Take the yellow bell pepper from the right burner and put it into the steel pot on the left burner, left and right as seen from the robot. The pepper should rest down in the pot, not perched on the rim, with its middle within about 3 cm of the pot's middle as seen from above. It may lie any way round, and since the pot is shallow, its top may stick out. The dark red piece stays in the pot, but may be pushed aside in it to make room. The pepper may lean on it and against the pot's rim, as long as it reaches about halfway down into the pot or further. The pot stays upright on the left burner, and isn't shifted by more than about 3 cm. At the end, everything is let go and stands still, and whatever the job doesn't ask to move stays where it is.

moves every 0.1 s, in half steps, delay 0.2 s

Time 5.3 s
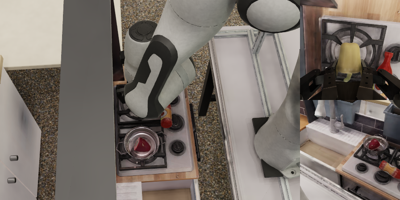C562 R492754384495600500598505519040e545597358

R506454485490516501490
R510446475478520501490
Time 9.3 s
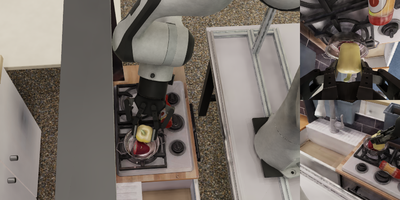C562 R496743353484570431597500477039e552594364

R498516500
R498518498
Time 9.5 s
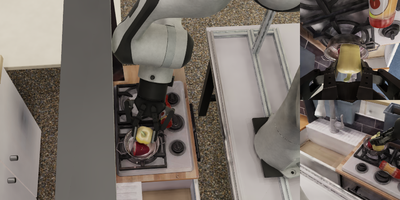C562 R496744353484570431597500477039e550595365

R498516498
R498508500
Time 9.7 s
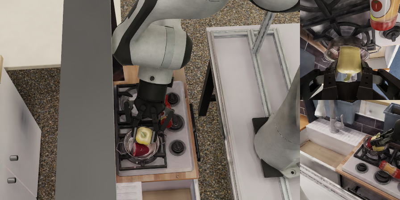C562 R496745353484570431597500477039e549596365

hold
hold
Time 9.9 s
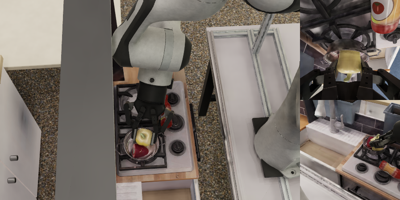C562 R495747352484570431597500477039e548596365

hold
R500502500500500500518
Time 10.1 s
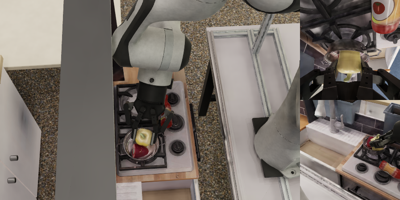C562 R495747352484570431597500477039e548597365

R502502502500500500518
R502500502500500500518
